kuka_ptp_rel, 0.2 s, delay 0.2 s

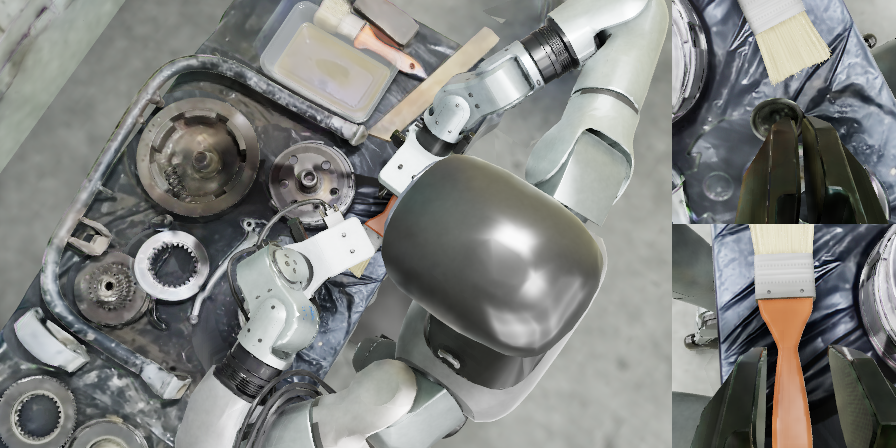R joints -36 -79 53 -46 36 28 27, 140 -68 52, 1 65 -76, 100 -4 -2, 26. L joints -65 62 -57 -50 -13 61 -71, 154 62 78, -19 -31 -93, -89 45 3, 3. Camera 97 116 930, 9 -12 -99, -80 -60 0

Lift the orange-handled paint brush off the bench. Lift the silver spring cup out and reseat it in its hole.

R: PTP_REL {A1 0.75, A2 0.85, A3 0.98, A4 1.61, A5 -2.03, A6 -1.63, A7 0.07}
R: GRIP(29.0)
L: PTP_REL {A1 0.00, A2 0.01, A3 0.05, A4 0.00, A5 0.00, A6 0.00, A7 0.00}
L: GRIP(0.0)
